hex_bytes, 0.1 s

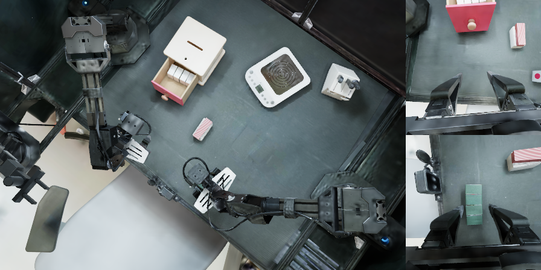R 2 1180 32, -37 87 33, 67 0 74, 55. L -201 1137 181, 30 80 52, 85 2 -53, 56. Camera 1218, 0 99 15, 100 0 0

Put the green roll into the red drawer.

7FA7FF81C8008008001C58008008008008008001A5
